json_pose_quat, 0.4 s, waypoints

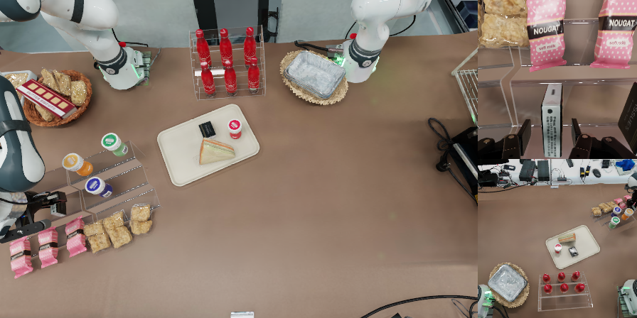R 604 -103 134, -25 -7 -96, 30 -95 0, 53. Camera 818 540 949, -38 -3 -92, 4 100 -4
{"arm": {"position": [0.604, -0.103, 0.134], "rotation": [0.018, 0.980, 0.149, -0.131], "gripper": 0.053}}

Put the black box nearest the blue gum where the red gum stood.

{"arm": {"position": [0.609, -0.104, 0.129], "rotation": [0.017, 0.981, 0.145, -0.129], "gripper": 0.018}}
